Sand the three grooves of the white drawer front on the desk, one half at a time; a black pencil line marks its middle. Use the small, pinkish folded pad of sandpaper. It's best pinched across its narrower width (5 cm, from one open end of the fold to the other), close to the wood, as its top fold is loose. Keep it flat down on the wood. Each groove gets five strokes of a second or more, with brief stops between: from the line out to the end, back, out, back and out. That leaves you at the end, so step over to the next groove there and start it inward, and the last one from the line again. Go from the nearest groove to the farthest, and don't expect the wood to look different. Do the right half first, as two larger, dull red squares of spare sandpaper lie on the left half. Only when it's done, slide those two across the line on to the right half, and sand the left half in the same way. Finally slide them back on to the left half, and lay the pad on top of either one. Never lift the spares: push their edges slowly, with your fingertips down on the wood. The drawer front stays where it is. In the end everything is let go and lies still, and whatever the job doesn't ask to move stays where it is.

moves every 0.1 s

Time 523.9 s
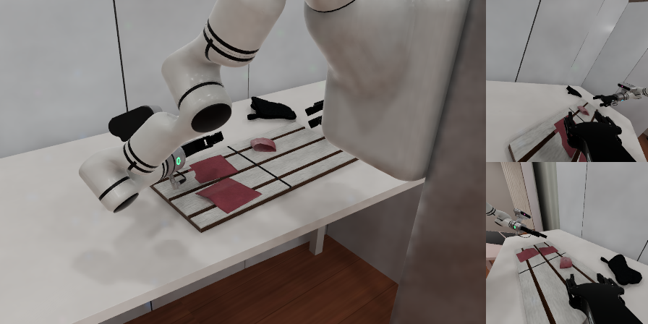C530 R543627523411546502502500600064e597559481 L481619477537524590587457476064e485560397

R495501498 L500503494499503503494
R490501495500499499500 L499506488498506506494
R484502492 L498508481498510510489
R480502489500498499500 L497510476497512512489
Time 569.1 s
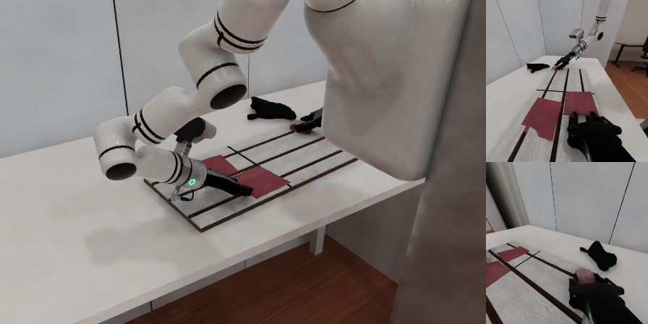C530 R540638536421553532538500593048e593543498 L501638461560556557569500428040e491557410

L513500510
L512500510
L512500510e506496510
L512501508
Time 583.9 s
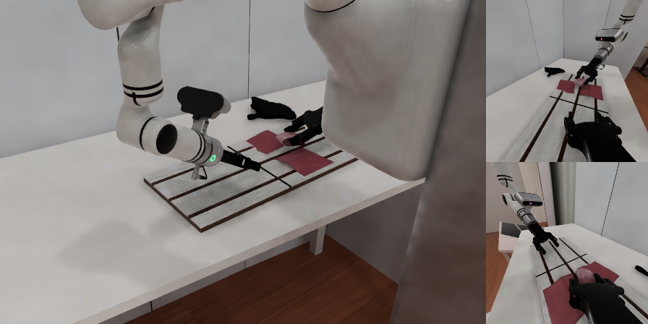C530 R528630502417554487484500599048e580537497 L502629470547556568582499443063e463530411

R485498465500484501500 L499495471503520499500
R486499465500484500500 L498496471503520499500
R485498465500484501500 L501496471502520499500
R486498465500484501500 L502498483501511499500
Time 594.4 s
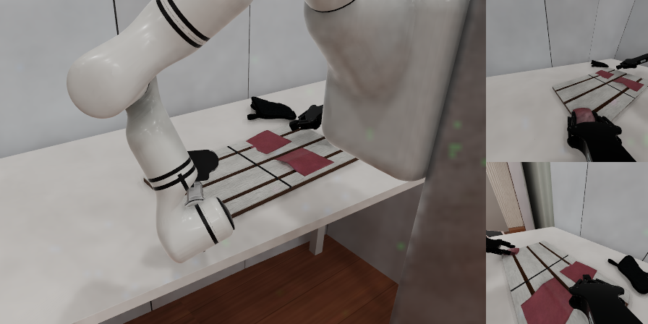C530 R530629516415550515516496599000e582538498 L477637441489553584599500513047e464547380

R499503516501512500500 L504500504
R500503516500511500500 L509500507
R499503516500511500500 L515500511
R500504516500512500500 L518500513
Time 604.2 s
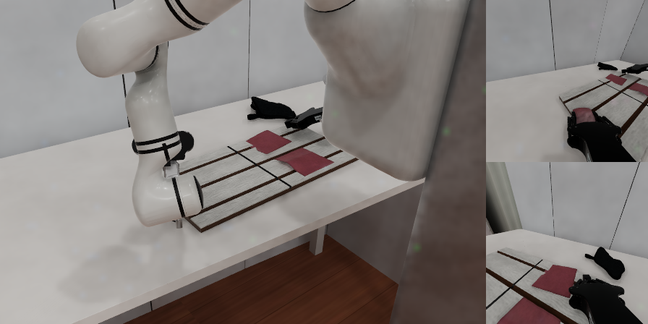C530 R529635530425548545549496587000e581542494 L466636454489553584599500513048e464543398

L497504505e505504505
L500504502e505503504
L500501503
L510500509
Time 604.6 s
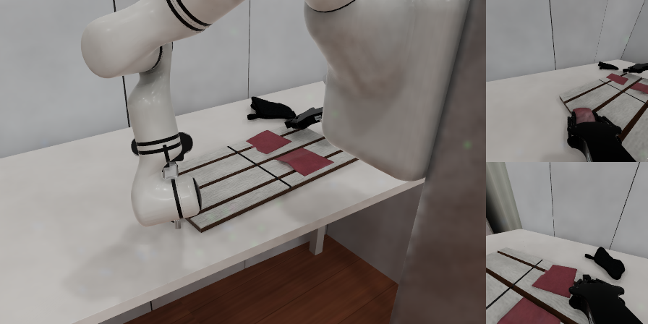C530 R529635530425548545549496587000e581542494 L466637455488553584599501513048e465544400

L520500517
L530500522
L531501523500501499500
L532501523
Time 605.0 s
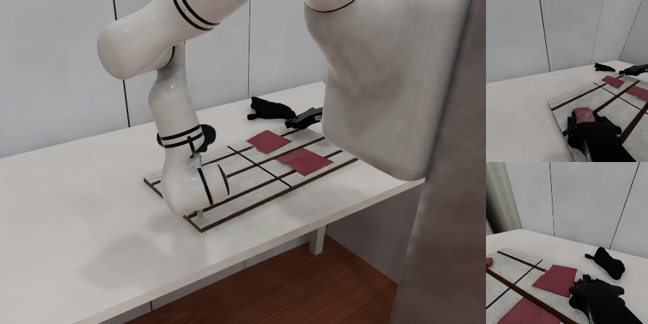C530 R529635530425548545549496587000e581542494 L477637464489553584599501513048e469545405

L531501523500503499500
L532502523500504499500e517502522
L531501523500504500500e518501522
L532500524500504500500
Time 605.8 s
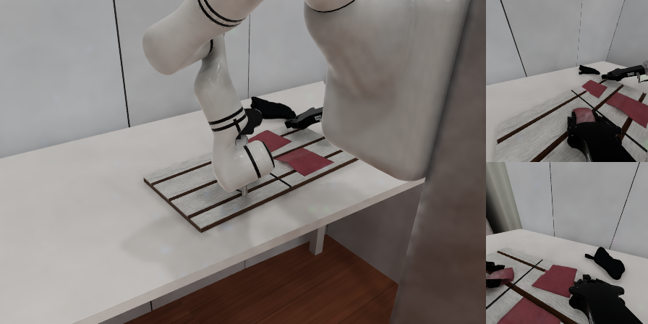C530 R529635530425548545549496587000e581542494 L500637482497553585600500504048e481546418

L525500519
L520500515500502500500
L511501507
L504501503e498501498
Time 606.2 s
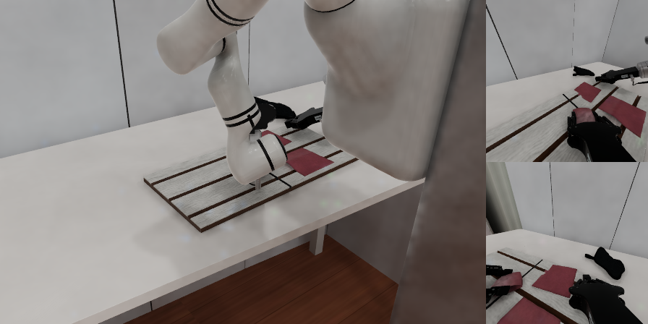C530 R529635530425548545549496587000e581542494 L507637487499553585600500501048e485546420

Le496501497
hold
L487500491499499500500
L475500481499497500500
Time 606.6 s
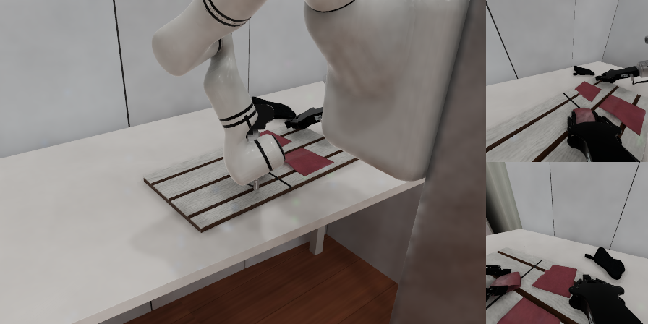C530 R529635530425548545549496587000e581542494 L505637484499553585600500502048e483546418

L468500477500496501500
L469500477500496500500
L470500477500496500500
L470500477500496500500
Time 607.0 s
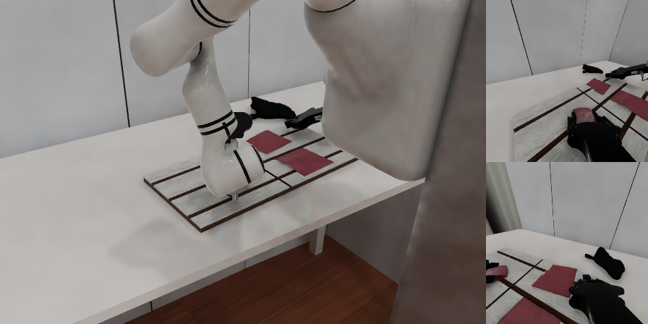C530 R529635530425548545549496587000e581542494 L492637475494553585600500507048e476546413

L470500477500496500500
L470500477500496500500
L470500477500496500500
L470500477
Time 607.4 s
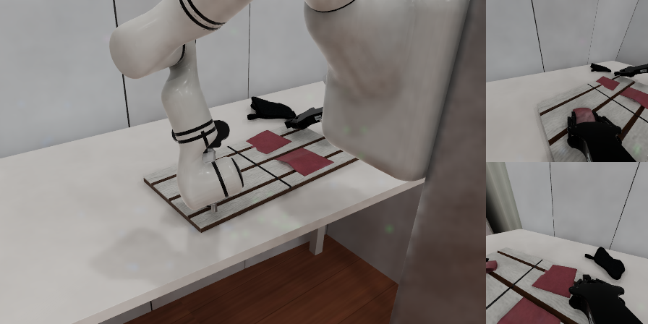C530 R529635530425548545549496587000e581542494 L481637466491553584599499511048e471545407

L470500477
L468500477500498501500
L470500478
L472500479
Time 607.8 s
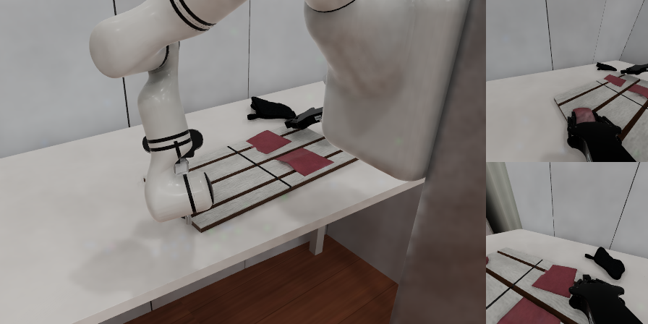C530 R529635530425548545549496587000e581542494 L469637457489553584599499513048e467544402

L482500488e498500495
L493500496e501501501
L501500502
hold
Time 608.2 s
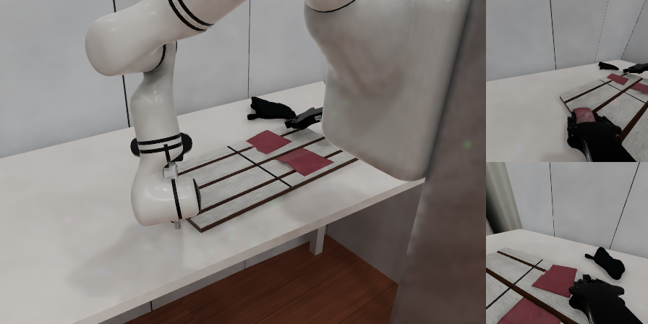C530 R529635530425548545549496587000e581542494 L466638455489553584599500513048e466544401

L511500509
L521500517
L530500521
L531501522500501499500
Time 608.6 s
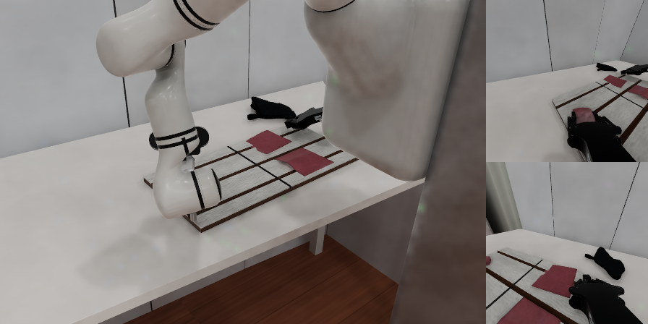C530 R529635530425548545549496587000e581542494 L474637462488553584599501513048e469545405

L532501523500502499500
L532501522499503499500
L532501522500504499500e517501520
L531501522500504500500e518502519
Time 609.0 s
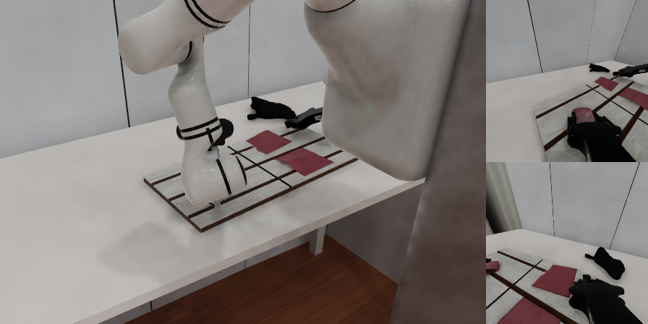C530 R529635530425548545549496587000e581542494 L485637470492553584600500509048e475545412

L532500524500503500500
L532501523500503499500
L531501522500504499500
L531500523500504500500
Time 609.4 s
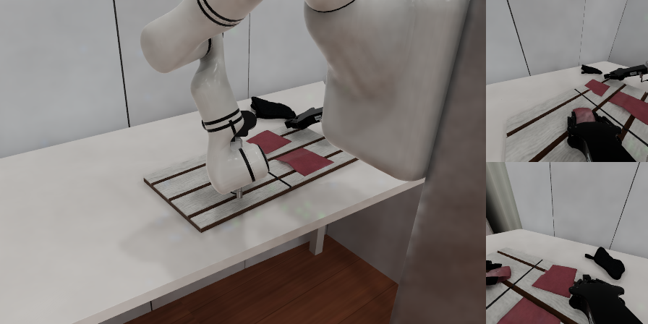C530 R529635530425548545549496587000e581542494 L497637480496553585600500505048e481546418

L531500523500504500500
L526501518500503500500
L520501514500502500500
L511501507e500501499
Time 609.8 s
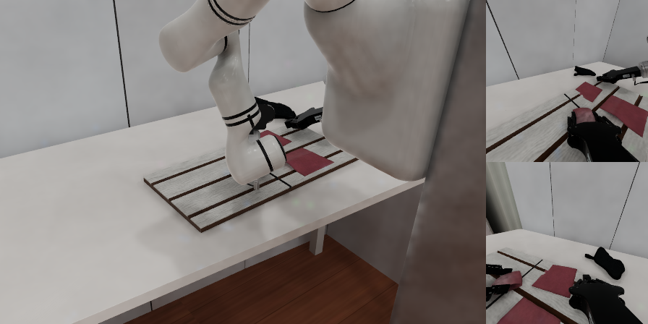C530 R529635530425548545549496587000e581542494 L507637487499552585600500502048e486546421

L505501502e496501497
L499501499
L498500500
L487500490499499500500
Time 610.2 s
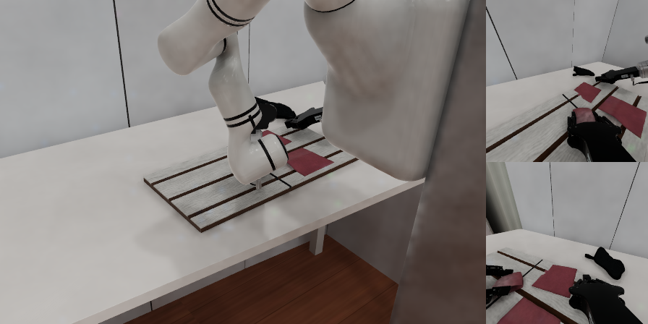C530 R529635530425548545549496587000e581542494 L507637486499553585600500501048e485546420

L476501481499498500500
L468500477500496500500
L469500477500496500500
L470500476500496500500
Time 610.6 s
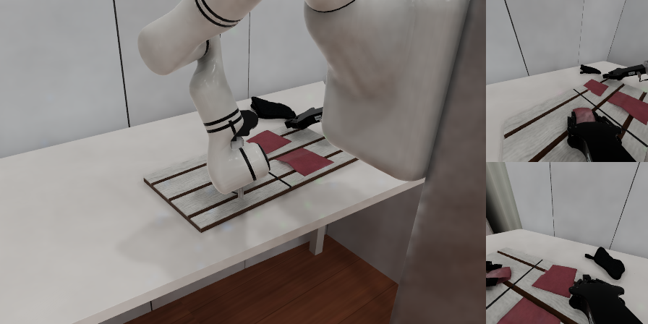C530 R529635530425548545549496587000e581542494 L495637478495553585600500505048e479546415

L469500477500496500500
L470500477500496500500
L470500477500496500500
L470500476500497500500
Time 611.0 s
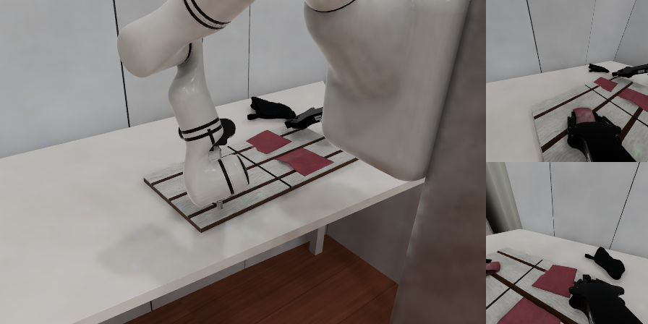C530 R529635530425548545549496587000e581542494 L484637468492553584599500510048e473545410

L470500476500497500500
L469500477
L469500477
L469500478
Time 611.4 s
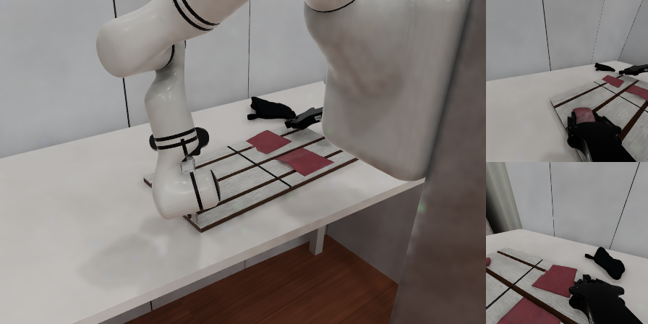C530 R529635530425548545549496587000e581542494 L472638459490553584599499512048e468545404

L471500479
L483500487
L494500495e501500501
Le502501504
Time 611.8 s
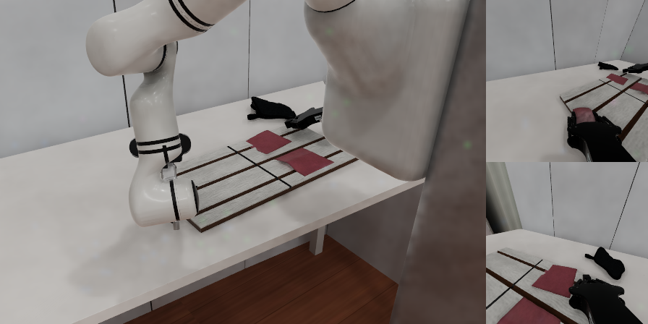C530 R529635530425548545549496587000e581542494 L466638455489553584599500513048e466544401

L501500502
L511500509
L522500518
L530500522
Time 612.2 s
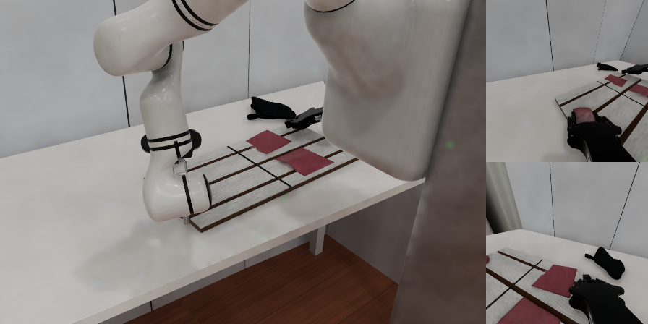C530 R529635530425548545549496587000e581542494 L471637460489553584599500513048e469545404

L531501522
L531501522500501500500
L532501521499503499500
L532501522499504499500
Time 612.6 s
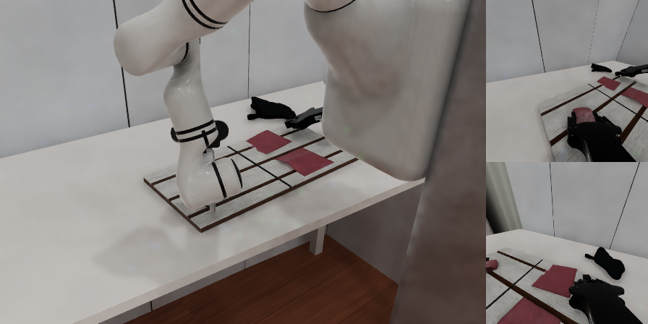C530 R529635530425548545549496587000e581542494 L481637467490553584599500511048e473545410

L531500522500504500500e517501519
L532501522500504500500
L532500523500504500500
L529500521500503499500
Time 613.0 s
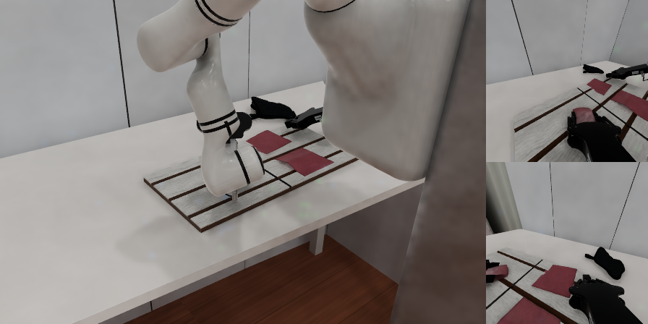C530 R529635530425548545549496587000e581542494 L495637477495553585600500506048e480545417

L519500513
L515501510500502500500
L514501511
L514500511500502500500e502501500
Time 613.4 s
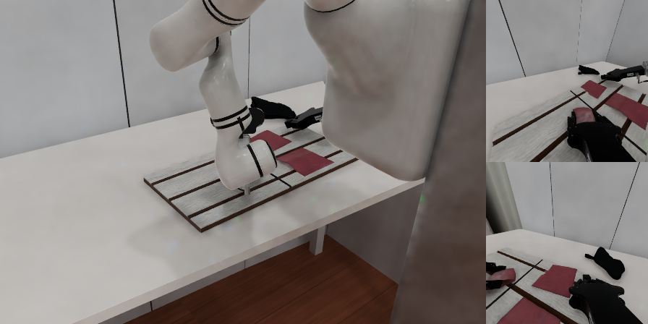C530 R529635530425548545549496587000e581542494 L501637482497553585600500504048e483546419

L512500508e499502498
L507501505
L505501505500501501500
L507501504
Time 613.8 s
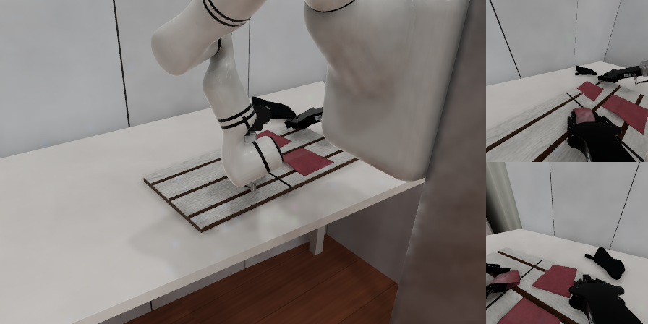C530 R529635530425548545549496587000e581542494 L504637485498553585600500502048e483546419

L507500504
L507501504e497502496
L506501505500501500500e496502495
L502502501
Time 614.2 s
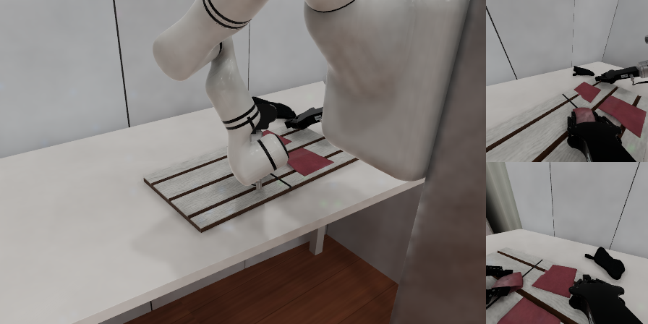C530 R529635530425548545549496587000e581542494 L507637487499553585600500501048e484547418

hold
hold
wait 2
L495498505
L491495510499498500500
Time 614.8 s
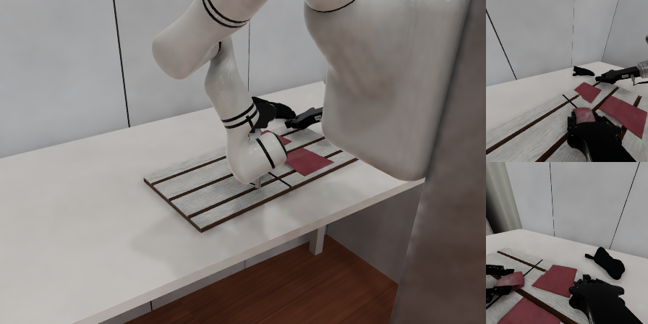C530 R529635530425548545549496587000e581542494 L506637488499553585600500502048e484546419

L482495520500494500500
L479497526500491500500
L478498527500490500500
L486500521500495500500
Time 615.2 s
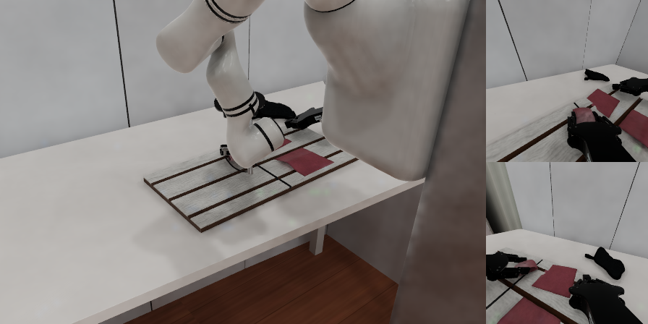C530 R529635530425548545549496587000e581542494 L498636498489553584599500513048e484545421

L490503517
L495504510
L500503504e499505494
L503502501e498505494
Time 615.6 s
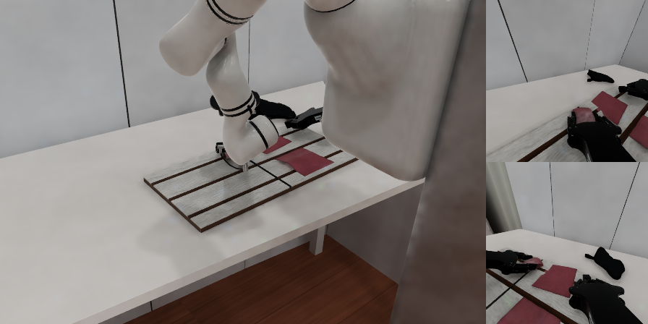C530 R529635530425548545549496587000e581542494 L496637502488553584599500514048e485545421

L501502499
L488500490
L476500481
L468500476
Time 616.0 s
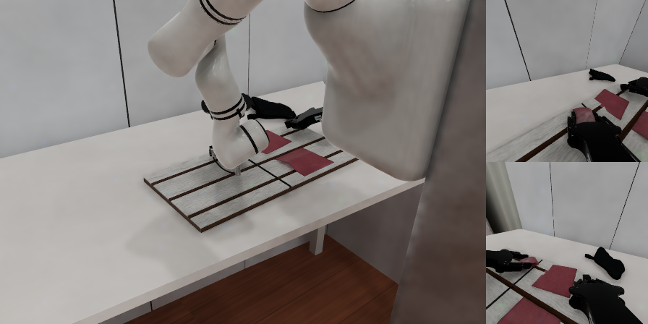C530 R529635530425548545549496587000e581542494 L490637497489553584599500513048e480545418

L468500476
L469500476
L469500477
L469500476
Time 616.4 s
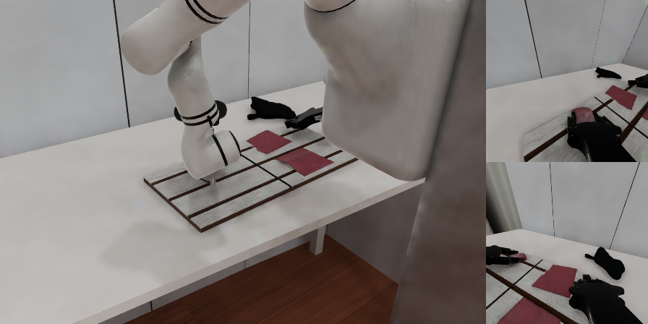C530 R529635530425548545549496587000e581542494 L478638488489553584599500513048e473543412

L470500476
L470500476e489495491
L470500476e491496491
L470499478
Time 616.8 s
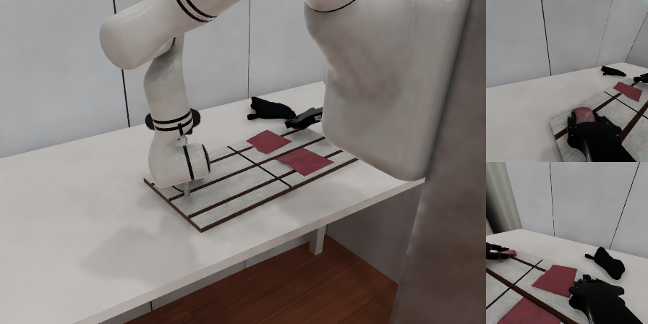C530 R529635530425548545549496587000e581542494 L466638478489553584599500513048e468541408

L470500477
L470500478
L472500479
L484499487
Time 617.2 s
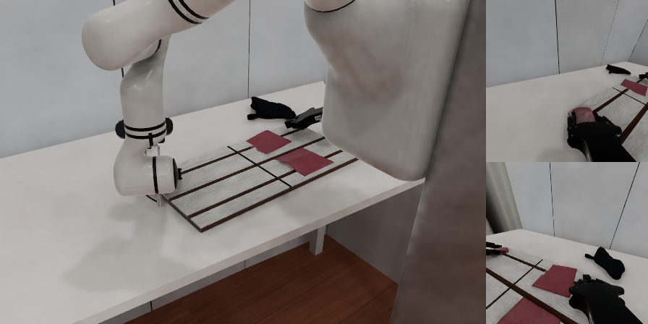C530 R529635530425548545549496587000e581542494 L455638471488553584599500514048e464541402

L495500495
hold
hold
L512499508
